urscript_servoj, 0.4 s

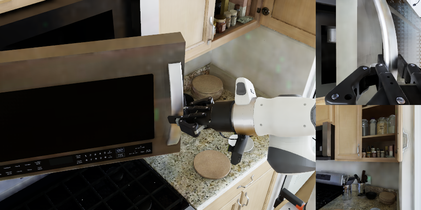R joints 27 -38 32 -120 -23 148 47, 247 503 727, 80 49 -35, -52 85 1, 26. Camera -309 922 1353, 64 -42 -65, -55 -83 0
servoj([0.4716, -0.6677, 0.5630, -2.0883, -0.4094, 2.5759, 0.8148])
rq_move(182)

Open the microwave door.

servoj([0.3574, -0.6762, 0.7700, -1.9635, -0.4366, 2.4176, 0.9532])
rq_move(255)
